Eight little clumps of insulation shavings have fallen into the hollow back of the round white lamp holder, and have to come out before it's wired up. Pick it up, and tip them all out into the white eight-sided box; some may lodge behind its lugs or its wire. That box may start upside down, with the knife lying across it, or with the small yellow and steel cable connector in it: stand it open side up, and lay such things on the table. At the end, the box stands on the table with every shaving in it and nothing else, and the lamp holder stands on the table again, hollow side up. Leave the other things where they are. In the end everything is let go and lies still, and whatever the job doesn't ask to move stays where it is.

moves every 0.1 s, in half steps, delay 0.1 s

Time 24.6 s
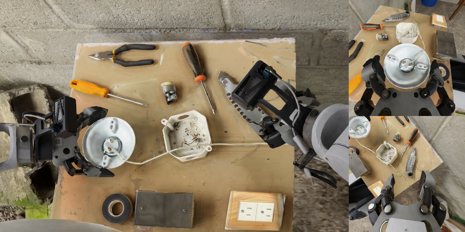C569 R494701315446571545565500576067e573627228 L423722310590542512516495401114e337646247

L496520502508504497500
L496522500506502500500
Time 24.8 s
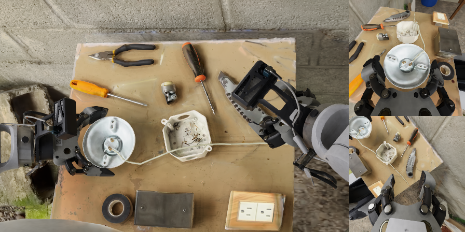C569 R494701315446571545565500576067e573627228 L422724310590541512514498401114e338646249

L502516500504502500500
L502514502504502498500
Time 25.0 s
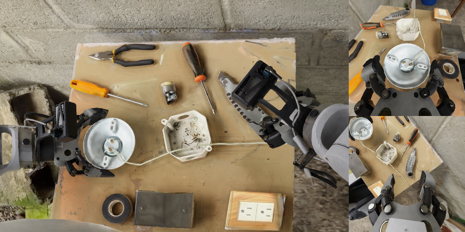C569 R494701315446571545565500576067e573627228 L422725310590541512514500401114e339647250

L500514502
L500514498
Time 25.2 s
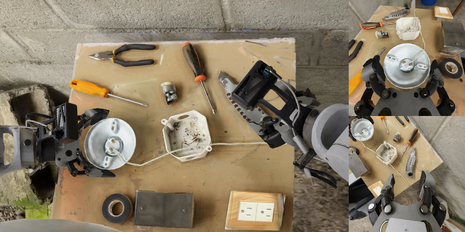C569 R494701315446571545565500576067e573627228 L422727311591540513513501401114e340647250

L502512498
L504506498e503498512
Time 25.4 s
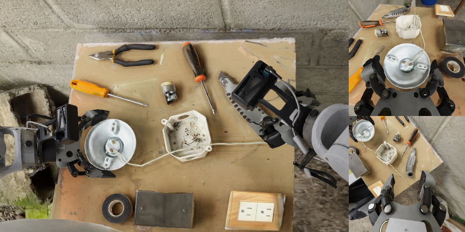C569 R494701315446571545565500576067e573627228 L421728311591541513513501401114e340648250

Le499496510
hold
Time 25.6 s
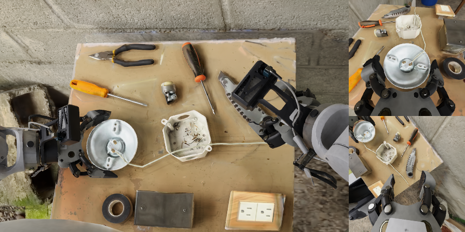C569 R494701315446571545565500576067e573627228 L422728311591540513513501401114e341648251

hold
hold
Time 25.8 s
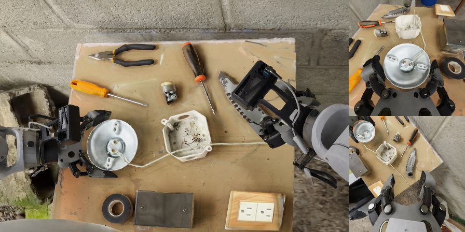C569 R494701315446571545565500576067e573627228 L422728311591540513513501401114e340648252

R496504498500496498494
R490508497500492496494
R479516491497482492488
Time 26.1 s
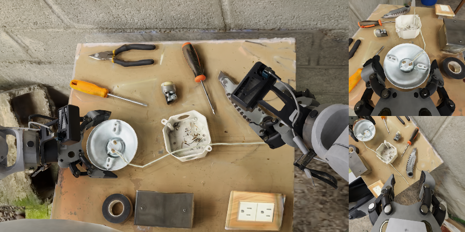C569 R493702315446572544563499578062e572628229 L422728311591540512513501401114e340648252

R473522488495474488488
R469526490493472486488
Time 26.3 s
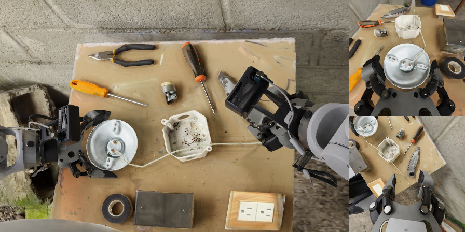C569 R491705313446575537555498584053e571629231 L422728311591540512513501401114e340648252

R467528492495472486488
R467528492495470486488
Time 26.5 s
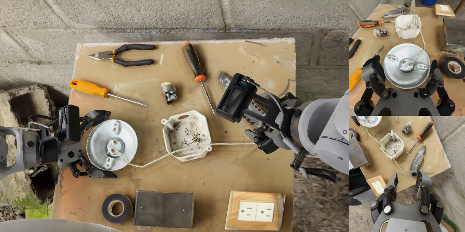C569 R488708311446579530545497589045e569632234 L422728311591540512513501401114e340648252

R469530490493470486488
R471532494495470486491
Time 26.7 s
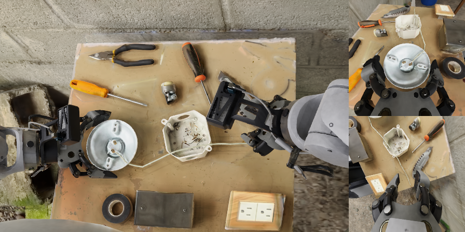C569 R486711310448583521535498594036e567635238 L422728311591540512513501401114e340648252

R473534494495470486495
R475534494495470484500
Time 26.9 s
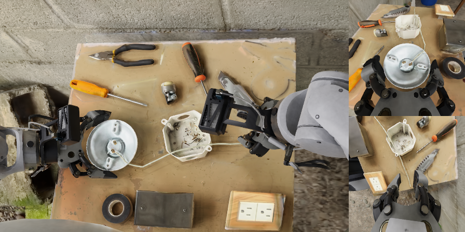C569 R484714309450585516527498596033e565637241 L422728311591540512513501401114e340648252

R475534494495470484500
R476540496495476488500
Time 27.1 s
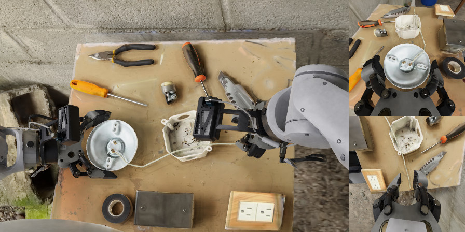C569 R482718308455589507513499599032e561639246 L422728310591540512513501401114e340648252

R480542499497482492500
R486530499498490496500
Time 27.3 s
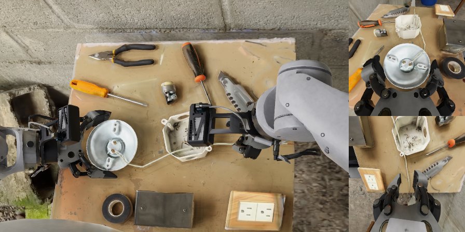C569 R480723307457590503506500600032e558641249 L422728310591540512513501401114e340648252

R488524499
R492524501
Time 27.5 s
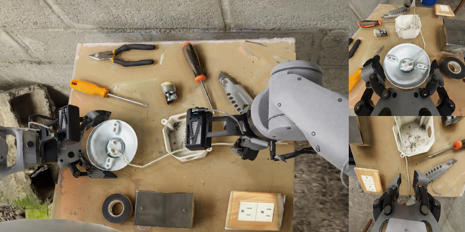C569 R479725308457590502505500600032e556642250 L422728310591540512513501401114e340648252

R494526498
R494522496
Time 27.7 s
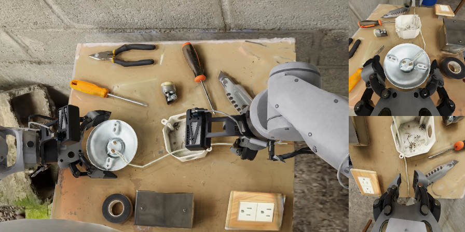C569 R479727308458590502505500600032e555643251 L422728310591540512513501401114e340648252

R494518496
R494514498
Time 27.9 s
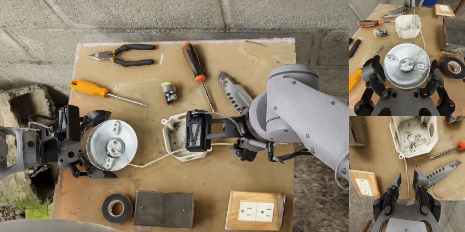C569 R479729308458590502505500600032e555644251 L422728310591540512513501401114e340648252

R494514498
R494514498e495496512
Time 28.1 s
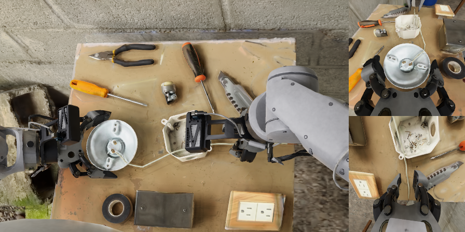C569 R478730308457590502505500600032e554644251 L422728310591540512513501401114e340648252

R496516498e497496512
R498510502
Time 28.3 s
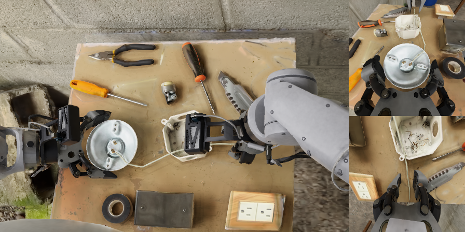C569 R478732307457590502505500600032e554644252 L422728310591540512513501401114e340648252

R498504502
hold
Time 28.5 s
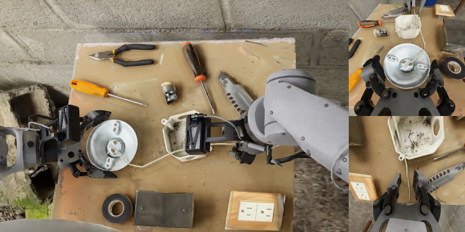C569 R478732307457590502505500600032e554644252 L422728310591540512513501401114e340648252

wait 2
R498500500500498500495
R498500500500498500495
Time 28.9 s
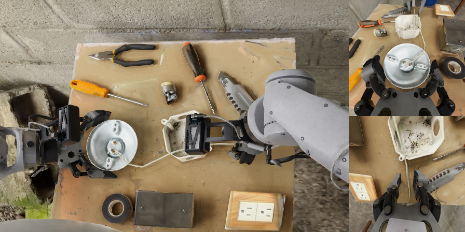C569 R478732307457590502504500600030e554644252 L422728310591540512513501401114e340648252

R500500500500500500492
R500500500500500500492
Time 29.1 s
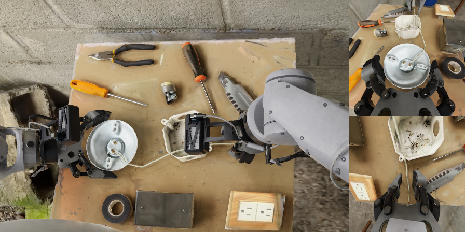C569 R478732307457590502504500600026e554644252 L422728310591540512513501401114e340648252

R500500500500500500492
R500500500500500500492
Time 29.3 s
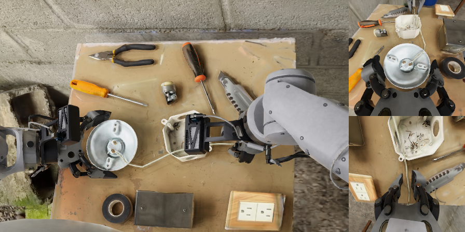C569 R478732307457590502504500600019e554644252 L422728310591540512513501401114e340648252

R500500500500500500492
R500500500500500500493
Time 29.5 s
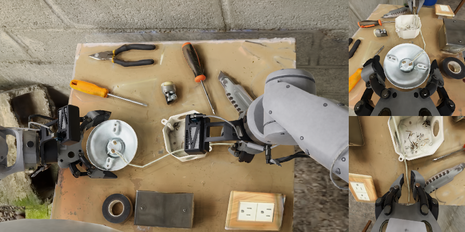C569 R478732307457590502504500600014e554644252 L422728310591540512513501401114e340648252

R500500500500500500494
R500500500500500500495
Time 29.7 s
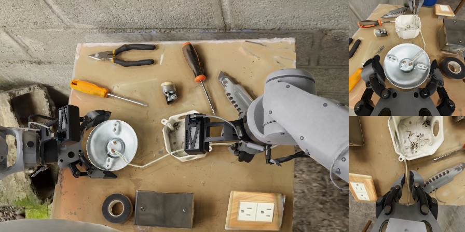C569 R478732307457590502504500600008e554644252 L422728310591540512513501401114e340648252

R500500500500500500495
R500500500500500500495
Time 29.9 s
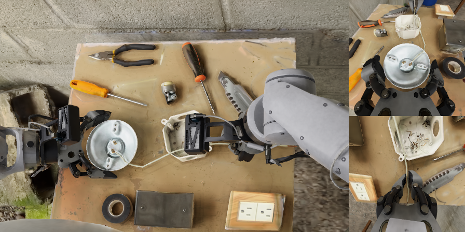C569 R478732307457590502504500600002e554644252 L422728310591540512513501401114e340648252

hold
hold
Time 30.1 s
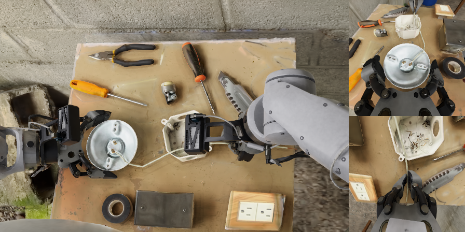C569 R478732307457590502504500600002e554644252 L422728310591540512513501401114e340648252

hold
R500490498500500500506
R498480494
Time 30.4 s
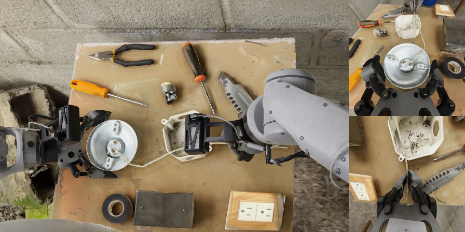C569 R477732307458591501504501600002e554644252 L422728310591540512513501401114e340648252

R497468482500498500500
R496460472500496500500
